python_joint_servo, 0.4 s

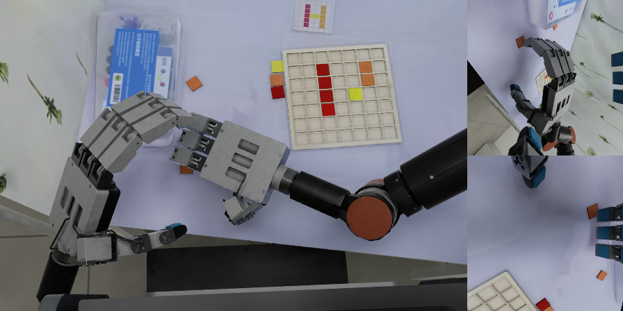R joints -45 97 139 77 -54 -53 -70, 286 39 34, 5 -17 -98, -88 -47 3, 109, tips -102 -43 147, -142 -172 141, -114 -190 139, -86 -207 136. L joints -38 -111 -82 111 -131 -68 -63, 241 126 185, 16 -77 -62, 97 0 26, 141, tips -105 37 147, -155 202 129, -125 219 128, -94 233 128. Camera 85 36 907, 28 -1 -96, -4 -100 0
right.servo_j([-0.779, 1.692, 2.433, 1.339, -0.940, -0.931, -1.213])
right.gripper.move(0.109)
right.move_thumb(-0.102, -0.043, 0.147)
right.move_index(-0.142, -0.172, 0.141)
right.move_middle(-0.114, -0.190, 0.139)
right.move_ring(-0.086, -0.207, 0.136)
left.servo_j([-0.659, -1.945, -1.438, 1.945, -2.280, -1.181, -1.093])
left.gripper.move(0.141)
left.move_thumb(-0.105, 0.037, 0.147)
left.move_index(-0.155, 0.202, 0.129)
left.move_middle(-0.125, 0.219, 0.128)
left.move_ring(-0.094, 0.233, 0.128)

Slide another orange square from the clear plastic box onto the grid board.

right.servo_j([-0.797, 1.689, 2.430, 1.321, -0.957, -0.934, -1.203])
right.gripper.move(0.113)
right.move_ring(-0.085, -0.207, 0.136)
left.gripper.move(0.142)
left.move_middle(-0.125, 0.218, 0.128)
left.move_ring(-0.094, 0.234, 0.127)
